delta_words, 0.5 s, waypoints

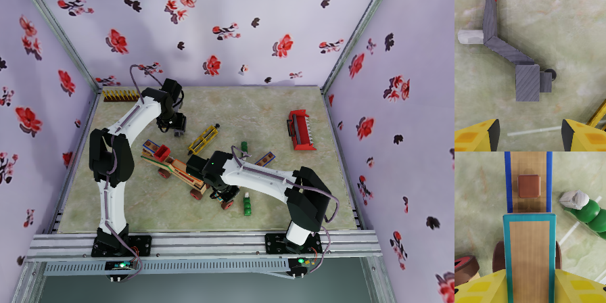R 18 812 293, 16 97 15, 65 1 -76, 31. L -200 822 569, 3 97 24, 99 0 -12, 47. Camera 912, 2 88 48, 100 -2 0

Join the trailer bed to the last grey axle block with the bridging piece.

R right 6 down 20 away 13 tipaway 1 ccw 1 tipright 1 close 31 L tipaway 0 close 1
